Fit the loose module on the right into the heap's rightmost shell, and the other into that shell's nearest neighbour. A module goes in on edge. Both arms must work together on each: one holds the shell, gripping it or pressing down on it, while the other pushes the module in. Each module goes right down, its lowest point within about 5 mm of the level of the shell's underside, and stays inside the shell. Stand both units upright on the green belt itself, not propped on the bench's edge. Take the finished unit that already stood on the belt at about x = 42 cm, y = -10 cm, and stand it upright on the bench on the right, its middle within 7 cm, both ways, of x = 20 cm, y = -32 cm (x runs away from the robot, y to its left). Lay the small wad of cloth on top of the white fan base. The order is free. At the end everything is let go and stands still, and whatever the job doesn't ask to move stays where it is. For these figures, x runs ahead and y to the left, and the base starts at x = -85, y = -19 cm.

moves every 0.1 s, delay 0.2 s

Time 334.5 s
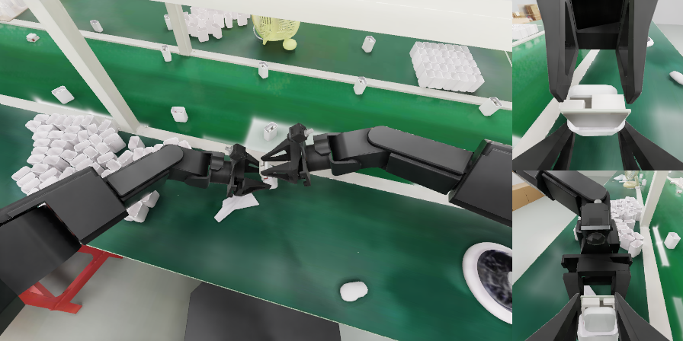C560 R502611316406534502502499600034e608566280 L508626316597526499498500400042e409581274

R502507500
R502507500
R501504499
hold
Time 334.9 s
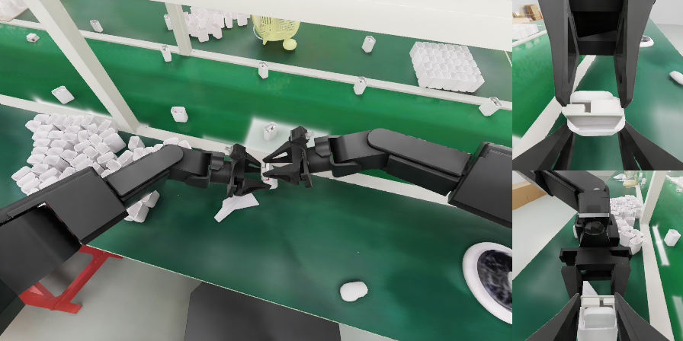C560 R503614316406534503502499600034e608566280 L508626316597526499498500400042e409581274

hold
hold
R500501500500499499522
R500501500500499499522
R501500502500500500516
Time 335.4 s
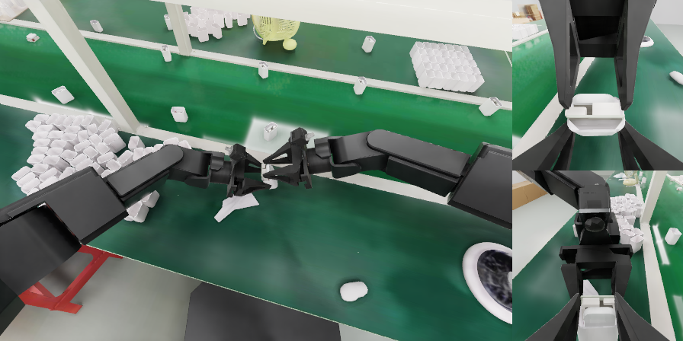C560 R503614316406534502502499600036e608566280 L508626316597526499498500400042e409581274

R501499502
R501499502
R501499502
hold
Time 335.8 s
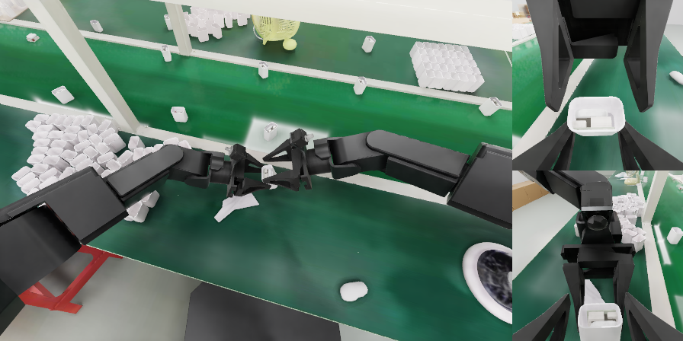C560 R503615316406535502502500600053e608566280 L508626316596526499498500400042e409581274

R512495501
R523489501
R523491504488509497500
R515493505476516494500
R506498499473516494500 L499501499500500506490
R504499495470517496500 L497501500500500512490
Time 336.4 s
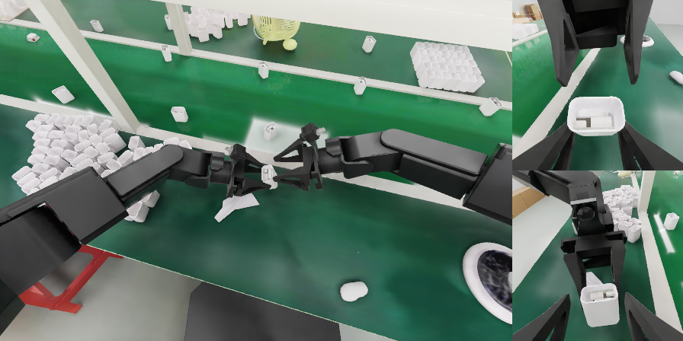C560 R510614317408539505511515598053e612564278 L508626316596526499498500400042e409581274

R508505492468517494500 L497495499501500513490
R508507491467517494500 L496491500502501514490
R506503492468517495500e504508488 L497490500502502515490
R505503493469517495500e502510489 L497489503503501515490
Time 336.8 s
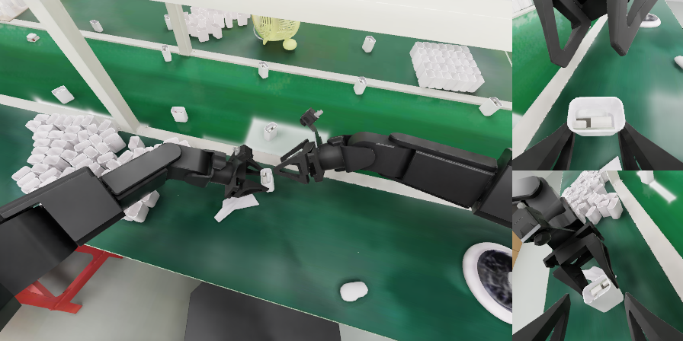C560 R512615319414550510539554575053e614564275 L506630315590544499500497400042e408580274

R503501494469518496500 L500486505504502507490
R501500495469517496500 L502486504503502500490
R496497496475514497500 L500493504
R493496498480512498500 L500493503
